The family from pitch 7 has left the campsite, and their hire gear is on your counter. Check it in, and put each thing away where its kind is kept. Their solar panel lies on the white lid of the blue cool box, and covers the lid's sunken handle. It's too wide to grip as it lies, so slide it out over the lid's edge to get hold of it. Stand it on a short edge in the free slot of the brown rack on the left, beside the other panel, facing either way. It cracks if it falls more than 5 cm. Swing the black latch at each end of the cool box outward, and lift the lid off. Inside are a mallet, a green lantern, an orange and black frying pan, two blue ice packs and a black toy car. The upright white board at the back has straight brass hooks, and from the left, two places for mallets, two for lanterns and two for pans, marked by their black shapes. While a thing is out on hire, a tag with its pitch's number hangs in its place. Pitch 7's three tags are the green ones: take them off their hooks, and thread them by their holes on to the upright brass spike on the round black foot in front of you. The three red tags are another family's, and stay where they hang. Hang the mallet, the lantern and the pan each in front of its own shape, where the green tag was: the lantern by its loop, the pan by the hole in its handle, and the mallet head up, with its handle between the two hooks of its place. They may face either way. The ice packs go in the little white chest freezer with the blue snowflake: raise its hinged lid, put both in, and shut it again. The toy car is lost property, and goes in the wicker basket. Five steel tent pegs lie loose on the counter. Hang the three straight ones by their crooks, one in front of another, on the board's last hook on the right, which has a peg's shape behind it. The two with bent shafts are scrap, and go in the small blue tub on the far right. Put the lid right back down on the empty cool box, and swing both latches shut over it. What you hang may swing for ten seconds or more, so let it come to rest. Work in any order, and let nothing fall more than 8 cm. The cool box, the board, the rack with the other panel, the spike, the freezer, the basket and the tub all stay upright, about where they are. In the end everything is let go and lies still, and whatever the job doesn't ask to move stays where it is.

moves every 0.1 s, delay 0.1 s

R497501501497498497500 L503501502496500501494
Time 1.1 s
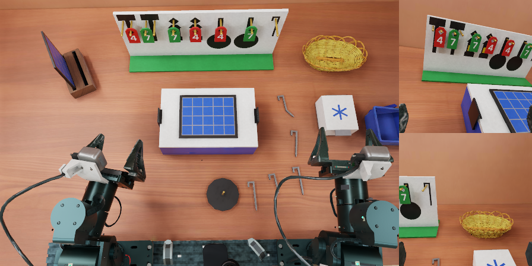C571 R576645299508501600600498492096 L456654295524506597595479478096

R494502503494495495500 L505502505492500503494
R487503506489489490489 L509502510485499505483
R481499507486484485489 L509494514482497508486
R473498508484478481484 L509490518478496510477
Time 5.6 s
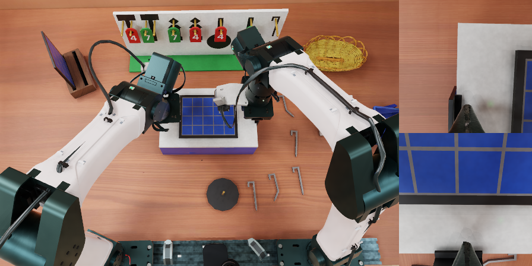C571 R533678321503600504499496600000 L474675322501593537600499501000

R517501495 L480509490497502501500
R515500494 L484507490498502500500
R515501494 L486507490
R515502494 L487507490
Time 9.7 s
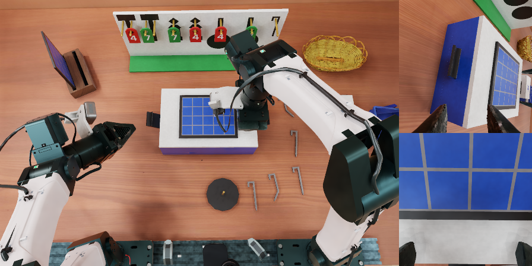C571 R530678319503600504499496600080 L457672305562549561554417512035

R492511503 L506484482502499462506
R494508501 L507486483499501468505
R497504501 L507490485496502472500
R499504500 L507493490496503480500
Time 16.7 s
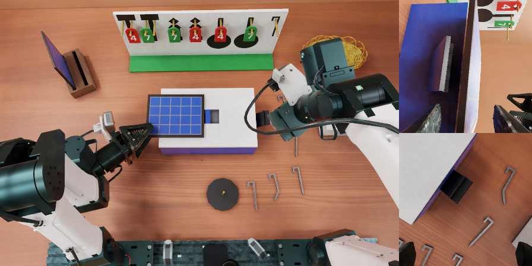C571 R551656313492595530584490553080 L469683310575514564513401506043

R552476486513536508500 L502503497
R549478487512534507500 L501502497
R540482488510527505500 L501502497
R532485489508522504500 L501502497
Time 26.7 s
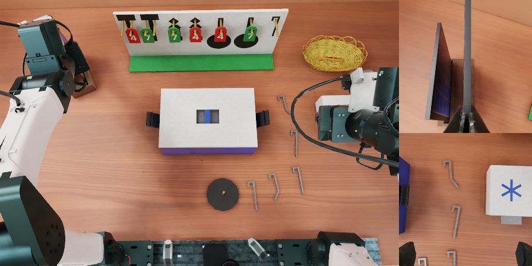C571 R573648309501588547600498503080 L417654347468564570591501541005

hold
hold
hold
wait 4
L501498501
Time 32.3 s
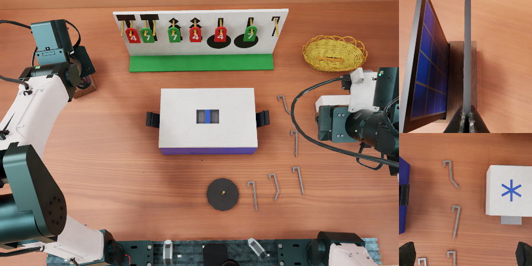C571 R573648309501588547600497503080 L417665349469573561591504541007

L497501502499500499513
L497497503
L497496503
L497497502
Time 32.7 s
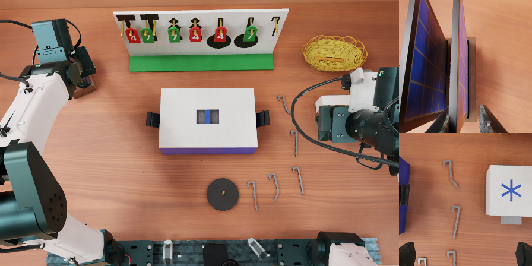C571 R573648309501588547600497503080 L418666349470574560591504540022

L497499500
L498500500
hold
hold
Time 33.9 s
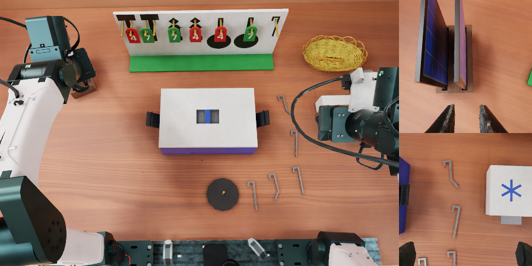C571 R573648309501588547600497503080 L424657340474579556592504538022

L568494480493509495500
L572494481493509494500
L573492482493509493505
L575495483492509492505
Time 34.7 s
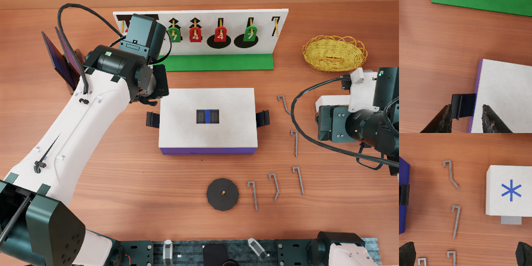C571 R573648309501588547600497503080 L472658327496593536599499512026

L575507480488509491506
L573507480488509491506
L557512483488506493500
L544517486489504496500
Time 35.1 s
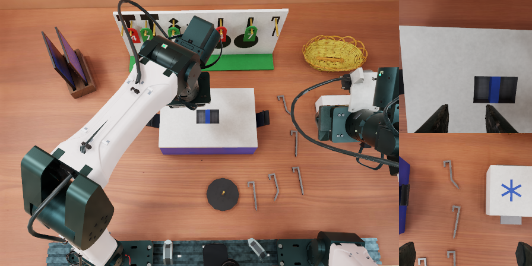C571 R573648309501588547600497503080 L495661322507597522600493500032

L525522491491502499500
L513525494492501502500
L506516495495500502500
L505508496
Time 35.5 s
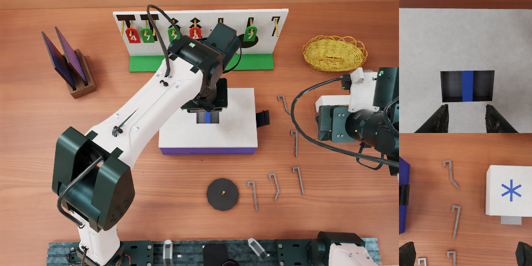C571 R573648309501588547600497503080 L503668321508599511600492499032

L504500497
L504499497
L504500496
L504501496
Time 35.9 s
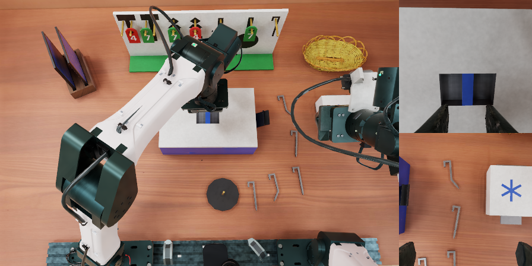C571 R573648309501588547600497503080 L503669321508599511600492500032

L503501496
L501501497
hold
hold
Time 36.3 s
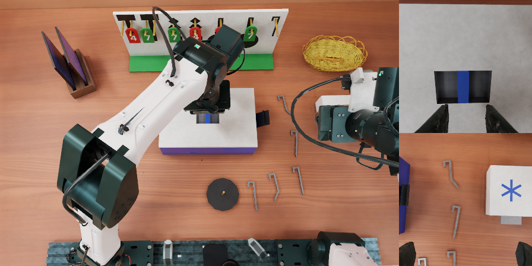C571 R573648309501588547600497503080 L504669320508599511600492499032

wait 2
L499509498498500501500
L499517498496500503500
L498517497496500503500
L498521497495500503500
L498519497495500503500
L498520497495500503500
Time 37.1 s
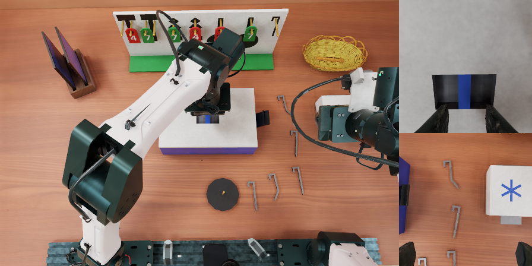C571 R573648309501588547600497503080 L504672320506600508600494499032

L498520498495500503500
L498514498497500502500
L498511499
L499511499498500502500
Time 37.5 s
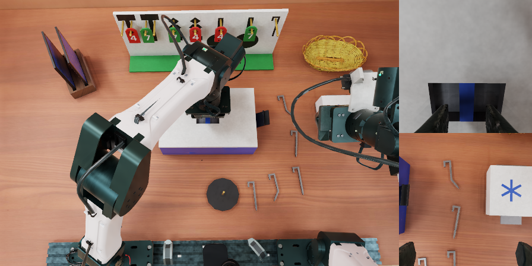C571 R573648309501588547600497503080 L504677320503600504600497500032

L498514498497500502500
L499516499496500502500
L499513499497500502500
L499508500
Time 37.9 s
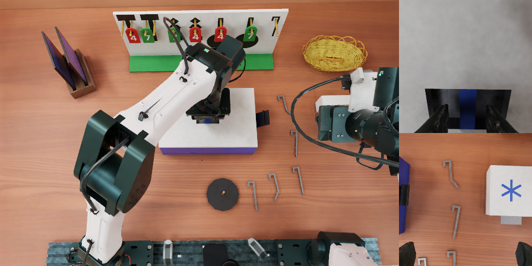C571 R573648309501588547600497503080 L504680319502600501600498500032

L500504501
L500502501
L500502501
L500502501
L500502501
L500502501
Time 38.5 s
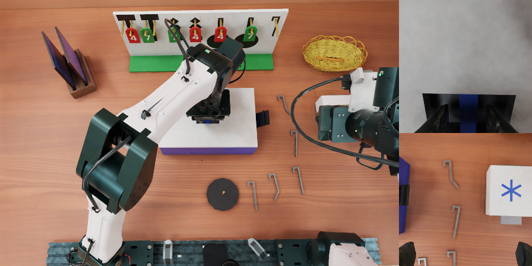C571 R573648309501588547600497503080 L504681319501600500600499500032

hold
hold
hold
hold
L500499501500500500469
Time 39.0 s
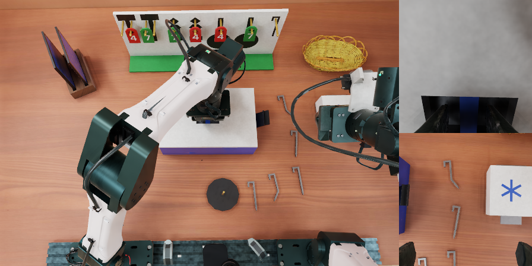C571 R573648309501588547600497503080 L503681319501600500600499500032

L500499501500500500469
L500499501501500500490
L500499501501500500490
L499499500500500500490
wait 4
L500494501502500499490
L501488502503500498490
L501482502504500497490
L501476503506500496490
L501464504509500494490
L500452505512500492490
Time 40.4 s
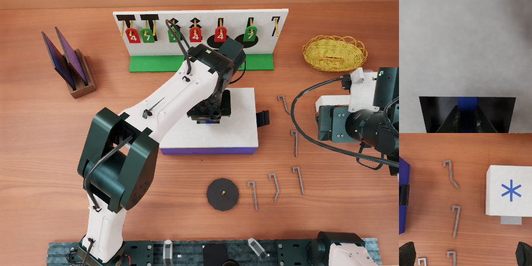C571 R573648309501588547600497503080 L504681319502600500600498499012

L489448503513500492490
L478452499513500494490
L455468494511499498490
L438482492510500502490
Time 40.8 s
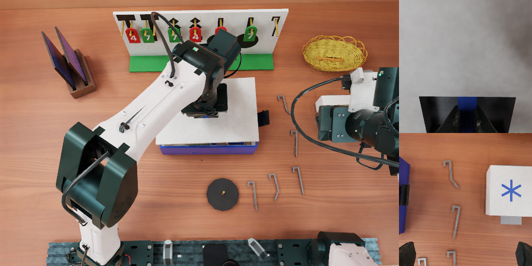C571 R573648309501588547600497503080 L501671319507599509600492500012

L424488489510501505490
L419488488511502506490
L418487487512503506490
L418487487512504507490
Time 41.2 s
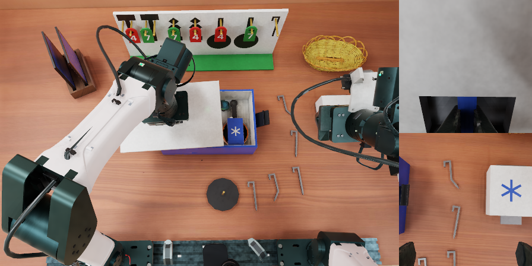C571 R573648309501588547600497503080 L477670314504599516600496504012

L418489487511505508490
L419492486511506509490
L420493485510507509490
L421494484509507509490
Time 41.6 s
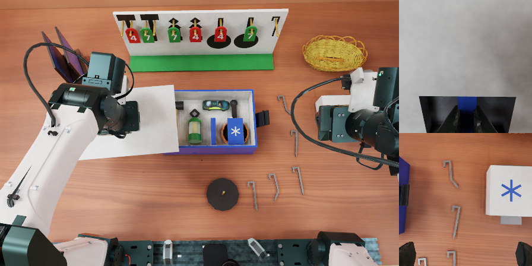C571 R573648309501588547600497503080 L450669309498597525600500507012

L432501486506508508490
L444509488503509506490
L468528492495510501490
L484542495489509497490
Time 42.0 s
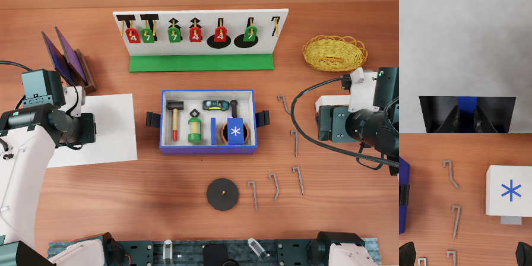C571 R573648309501588547600497503080 L426671305490596528599508508012

L497554498484508494490
L501556496482506493490
L502542498487504495490
L500529502492503496490
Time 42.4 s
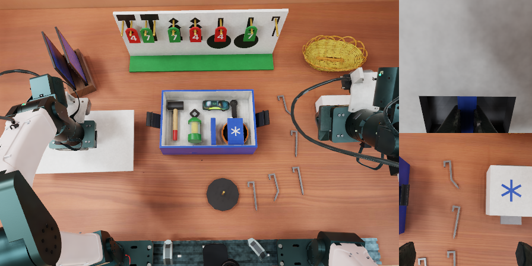C571 R573648309501588547600497503080 L424689303497600508600503502012

L498516507497502497490
L498513509498501498490
L498505510
L498499509
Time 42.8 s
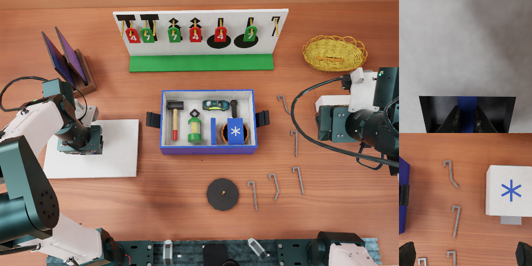C571 R573648309501588547600497503080 L424697302501600498600499500012

L498498507
L498498507
L498498507
L498498507
L498498506
L499498504
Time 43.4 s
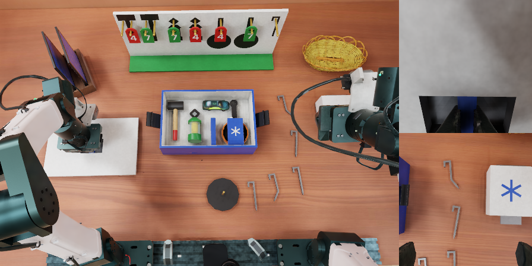C571 R573648309501588547600497503080 L424697303501600499600499500012

L499498502
L500498502
L500498501
hold
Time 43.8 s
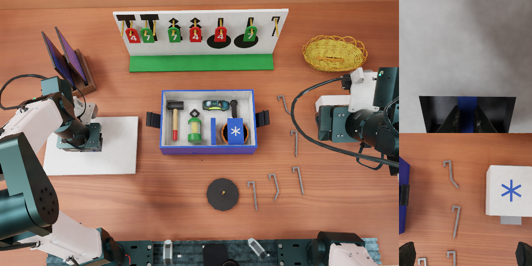C571 R573648309501588547600497503080 L424697304501600500600499500012

L500499500500501500518
L500499500500500500518
L500499500500500500513
L501501496
L501501496
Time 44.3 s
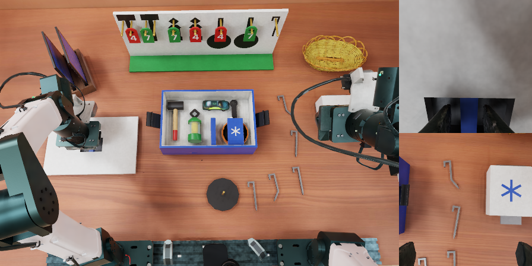C571 R573648309501588547600497503080 L423697305501600501600499500028

L501501496
L501501496
L501501496
L501501497
L501501497
L501501497
L501501497
L501501497
L501501497
L501501498
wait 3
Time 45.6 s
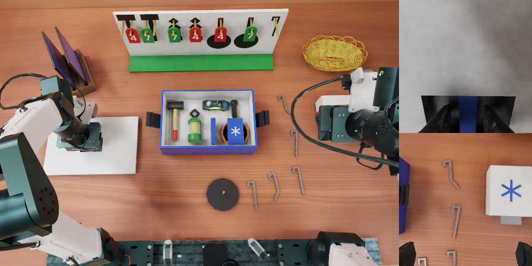C571 R573648309501588547600497503080 L424697304501600500600499500028

hold
L501490501504500501500
L501481501507501502500
L502464503513501503500
L503453504517501504500
L512454514523501503500
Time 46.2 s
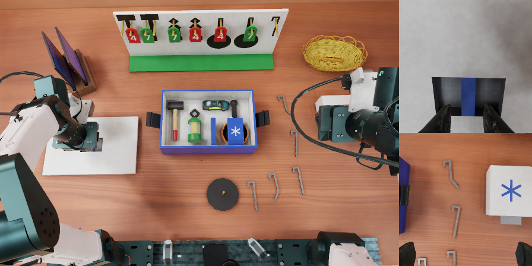C571 R573648309501588547600497503080 L424689304498599510600502500028

L521461524527501502500
L534474536530501499506
L542481542531501497506
L546485543531500495506
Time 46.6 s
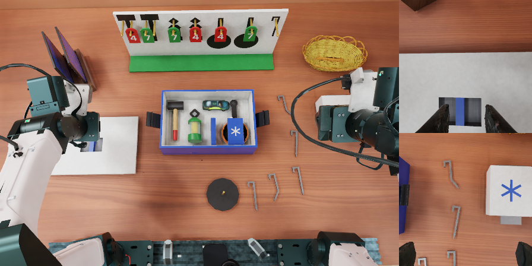C571 R573648309501588547600497503080 L430675314494589545600508498032

L546487542531499494500
L543487541530498494505
L540488540529497495500
L538492541528497496505
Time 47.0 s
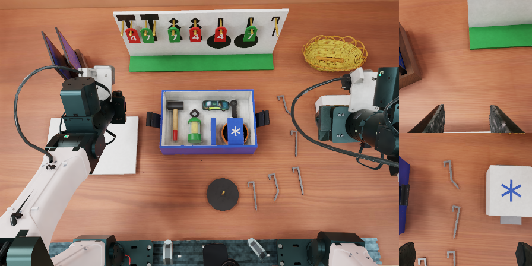C571 R573648309501588547600497503080 L446667332500560580600505496038

L537500540526496497500
L534504539525496497505
L533506539524496498500
L523516538517496499500
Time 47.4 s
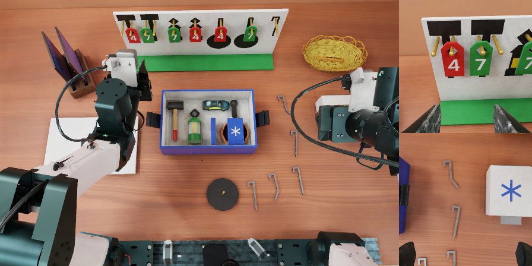C571 R573648309501588547600497503080 L460660348504521598600502496044

L517519541512496500500
L507516537507496500500
L503516532503497501500
L501511520501498501500
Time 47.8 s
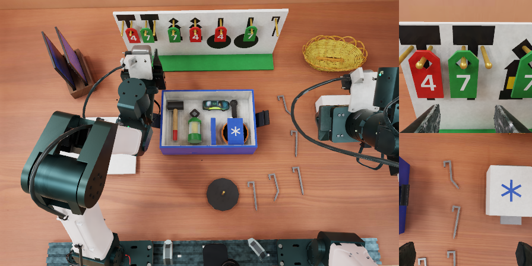C571 R573648309501588547600497503080 L465666359502508600600501498045

L501505513
L501501508
L501501508
L501502507
L501501507
